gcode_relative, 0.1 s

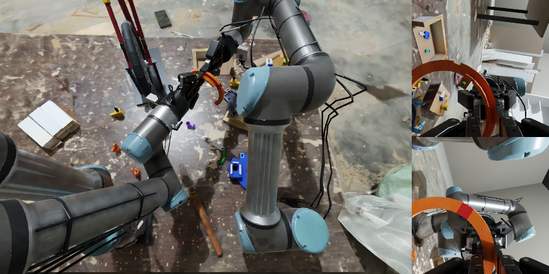R 486 1 330, -84 53 12, 19 8 98, 17. L 460 17 329, 84 -52 -12, 19 8 98, 24. Camera 82 12 780, 36 -3 -93, -1 -100 2

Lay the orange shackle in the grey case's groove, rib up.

T1 G91 G1 X0.0 Y0.0 Z0.0 A0.0 B0.0 C0.0 S0.0
T2 G91 G1 X0.0 Y0.0 Z0.0 A0.0 B0.0 C0.0 S21.7
